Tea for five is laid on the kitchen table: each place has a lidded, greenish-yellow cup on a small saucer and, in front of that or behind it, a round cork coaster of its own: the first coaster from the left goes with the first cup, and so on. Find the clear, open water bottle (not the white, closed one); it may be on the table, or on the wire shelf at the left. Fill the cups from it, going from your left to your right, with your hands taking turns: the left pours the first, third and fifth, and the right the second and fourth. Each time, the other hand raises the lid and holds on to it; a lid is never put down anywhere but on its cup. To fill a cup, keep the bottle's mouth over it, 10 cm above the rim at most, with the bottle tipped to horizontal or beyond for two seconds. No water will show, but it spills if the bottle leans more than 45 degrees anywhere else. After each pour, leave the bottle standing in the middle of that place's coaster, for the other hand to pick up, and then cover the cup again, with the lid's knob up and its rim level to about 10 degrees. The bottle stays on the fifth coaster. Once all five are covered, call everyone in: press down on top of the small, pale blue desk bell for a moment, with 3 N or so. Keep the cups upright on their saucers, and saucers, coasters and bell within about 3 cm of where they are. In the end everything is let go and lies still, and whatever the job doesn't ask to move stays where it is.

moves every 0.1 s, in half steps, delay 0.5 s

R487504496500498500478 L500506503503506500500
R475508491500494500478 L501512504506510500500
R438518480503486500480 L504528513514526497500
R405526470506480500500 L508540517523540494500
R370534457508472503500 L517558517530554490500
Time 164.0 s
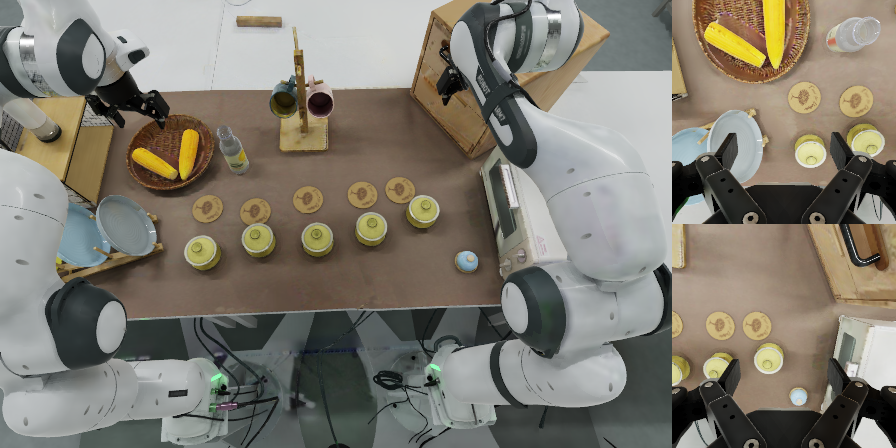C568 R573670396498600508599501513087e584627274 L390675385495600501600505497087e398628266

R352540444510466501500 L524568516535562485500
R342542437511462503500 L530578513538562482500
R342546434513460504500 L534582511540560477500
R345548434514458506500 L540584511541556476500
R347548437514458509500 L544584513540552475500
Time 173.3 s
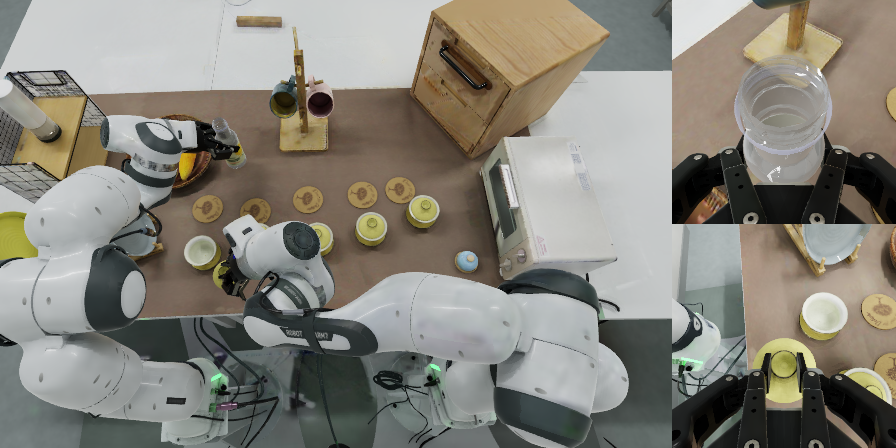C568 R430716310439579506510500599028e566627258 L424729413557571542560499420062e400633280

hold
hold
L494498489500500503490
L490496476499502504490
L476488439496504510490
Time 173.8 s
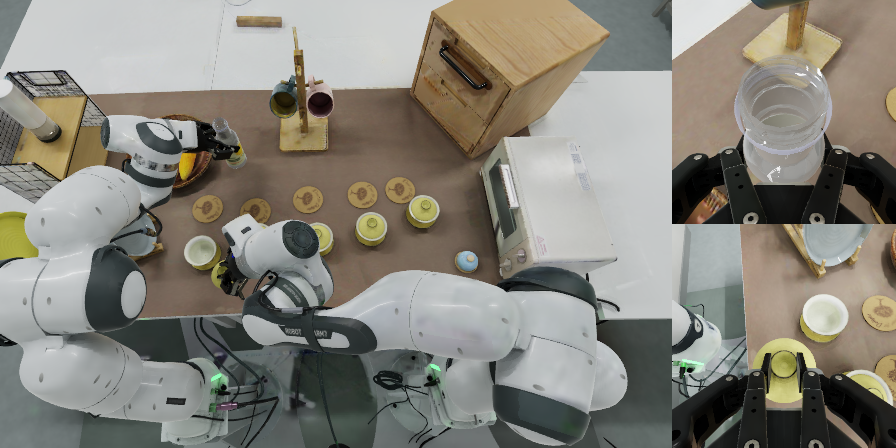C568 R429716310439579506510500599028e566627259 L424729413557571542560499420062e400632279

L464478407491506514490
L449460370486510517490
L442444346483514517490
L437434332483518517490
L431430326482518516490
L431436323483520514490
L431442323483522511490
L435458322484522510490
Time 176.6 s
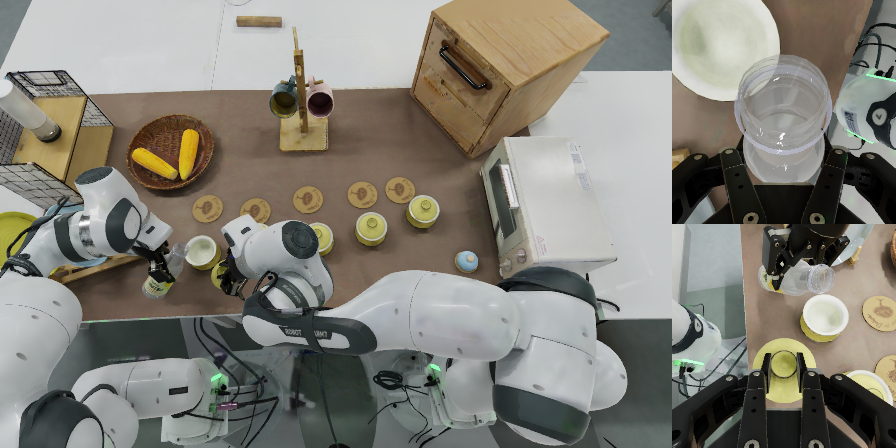C568 R429716310439579506510500600028e566627259 L388740316504595468530468410062e399627230

L499442527455500559490
L507458530465500544490
L510470530473500532490
L511482528483500517490
L510488524490500507490
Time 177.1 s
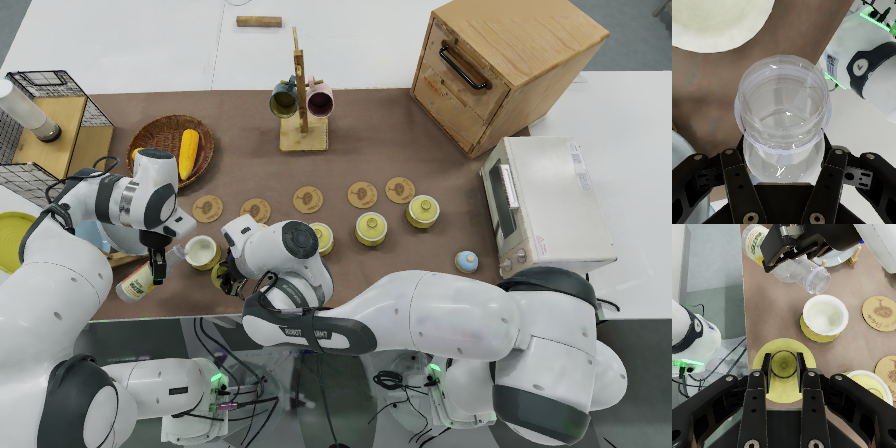C568 R429716310439579506510500600028e566627259 L381732312468577444546461420062e401626243

L510492521494500503490
L510492518
L510492518
L511494517
L510498516
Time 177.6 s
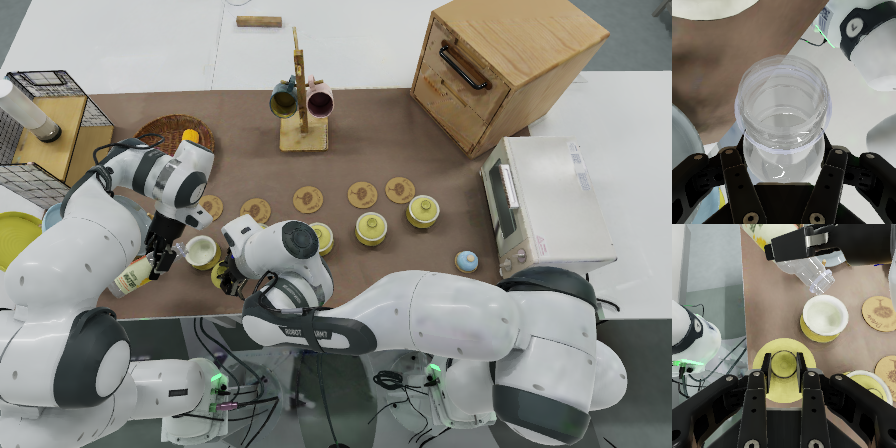C568 R429716310439579506510500600028e566627259 L380726313452556432556461427062e402626258

L506500511
L503502506
hold
hold
hold
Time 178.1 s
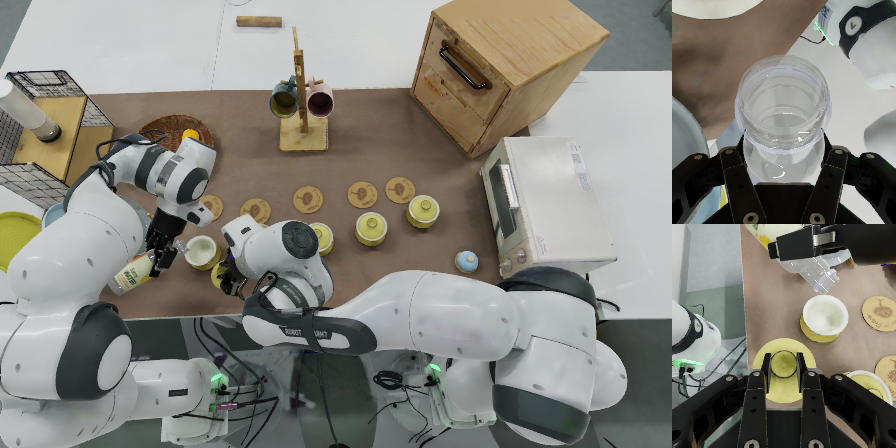C568 R429716310439579506510500600028e566627259 L381724314451555432557461428062e402627261

hold
hold
hold
hold
hold
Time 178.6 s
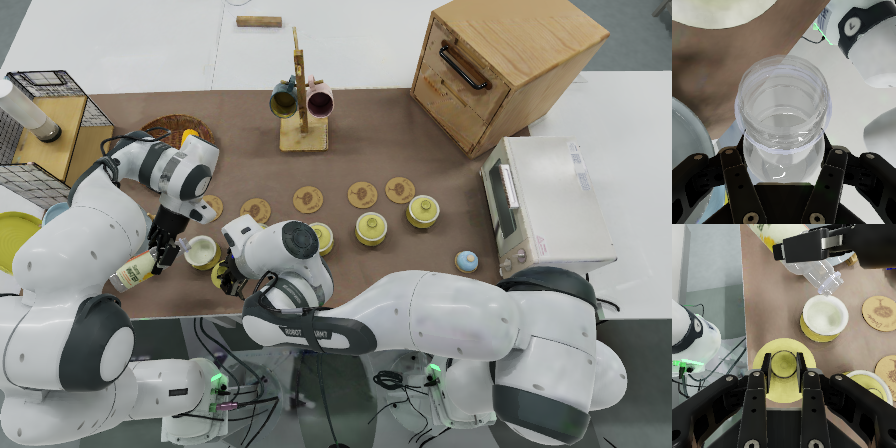C568 R429716310439579506510500600028e566627259 L382725315451554431557459428062e402627263

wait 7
L499502496
L499502496
hold
hold
hold
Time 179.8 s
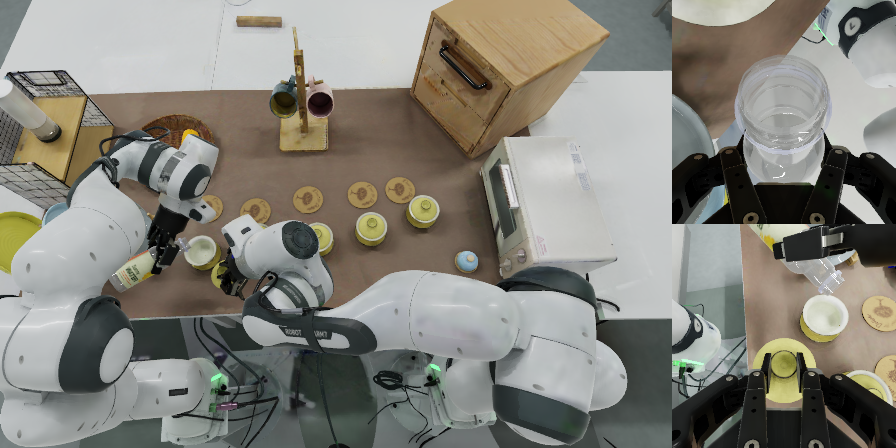C568 R429716310439579506510500600028e566627259 L381724316451554431557460428062e402627263

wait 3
L500506503503500494490
L500512503506500489490
L503528503517500475490
L504544504526500460490
L507556504537498446490
L510560504544498436490
L518558507551498432490
L524554510553500431490
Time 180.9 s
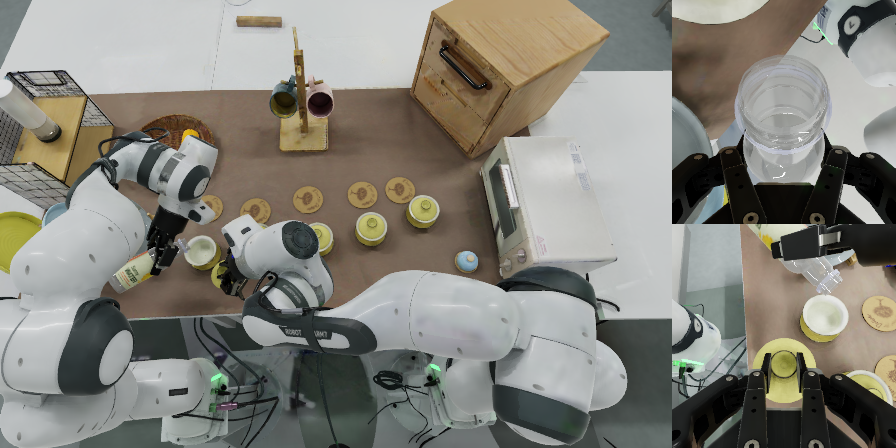C568 R429716310439579506510500600028e566627259 L381725315452555432556459428062e402627261

L528542511550500437490
L530532513544500442490
L530518516540500449490
L528506517538498453490
L525486517535498456490
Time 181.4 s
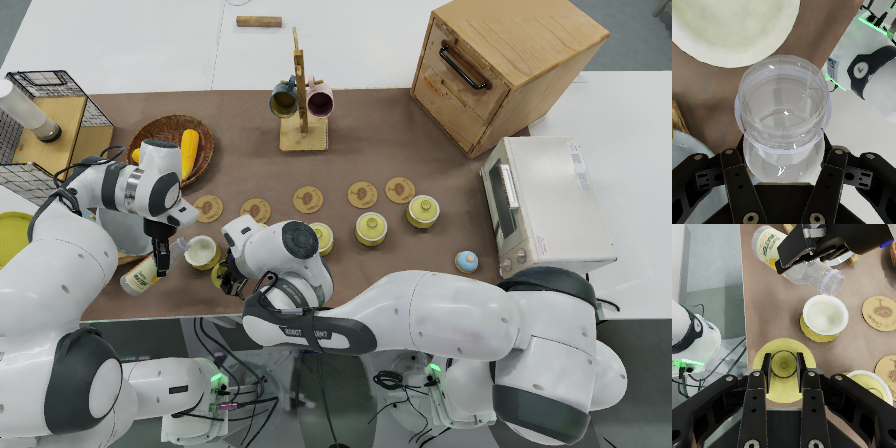C568 R429716310439579506510500600028e566627259 L383735317476581446542459419062e401626248

L523468517534498458490
L518448516534498458490
L514434514534498455490
L511430517531496460490
L511428520527494465490
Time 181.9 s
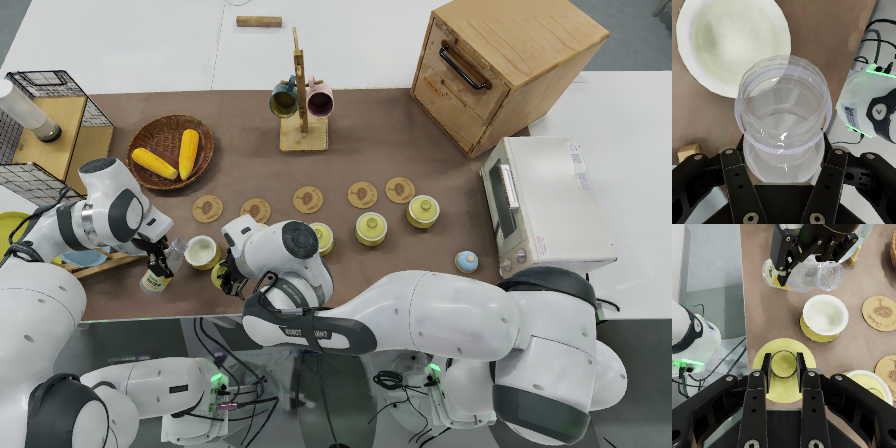C568 R429716310439579506510500600028e566627259 L388739319508595468529468410062e399627232

L514424551524488470490
L517420582523484475490
L519430616523474477490
L521446643523468480490
L525482658524458479490
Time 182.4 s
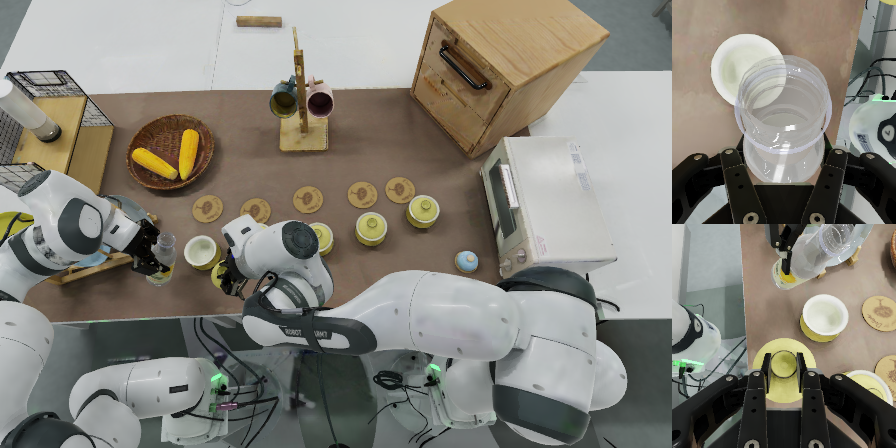C568 R429716310439579506510500600028e566627259 L389729322532594488522480404062e397629220

L528512664521450476490
L532542657517446475490
L532564649516444473490
L529580632513448476490
L525586619511454477490
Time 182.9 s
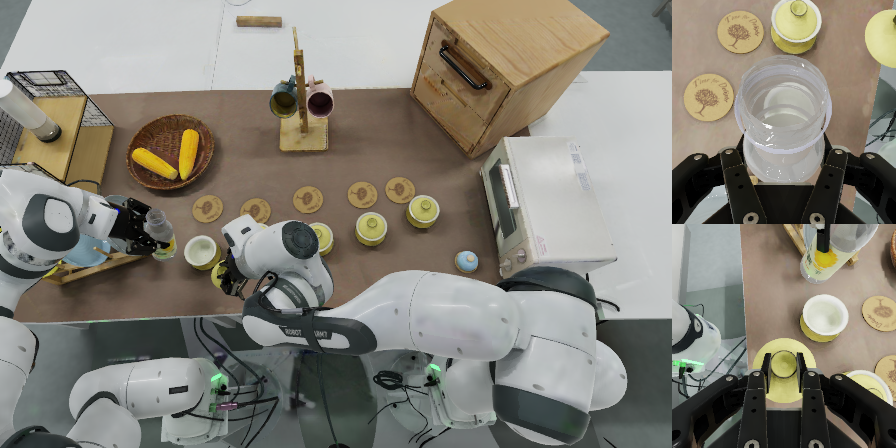C568 R429716310439579506510500600028e566627259 L393716337546588511531495405062e396630218

L515580595509464483490
L505574576504472487490
L496564552500480494490
L489556540499486499490
L486546531499490499490
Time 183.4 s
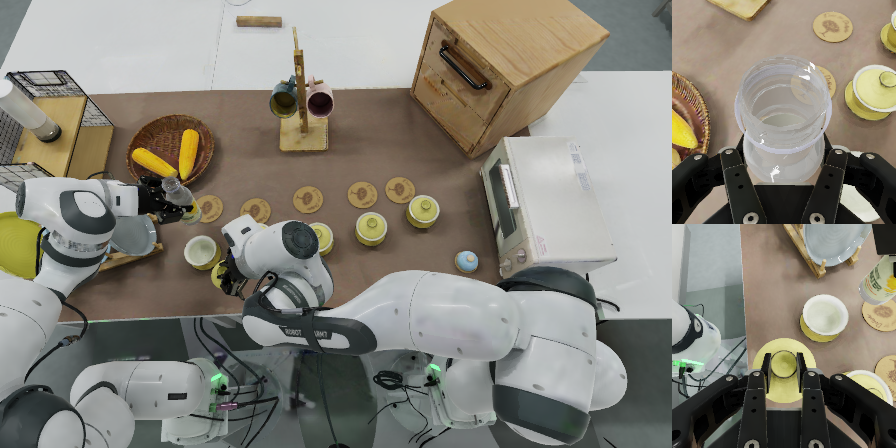C568 R429716310439579506510500600028e566627259 L401721363553576539558502418062e393627230

L486540528499492501490
L486530525499494501490
L487520524499494501490
L489514525499494501490
L490510524499492501490
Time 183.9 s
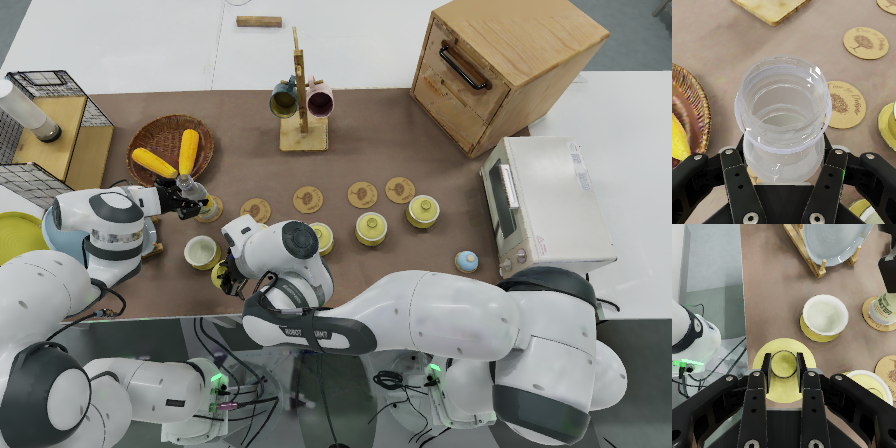C568 R429716310439579506510500600028e566627259 L405733371553570548567500426062e392626243

L489510523499492501490
L490512521499492501490
L490508518499494501525
L494504514497496500525
L496502507497498500525
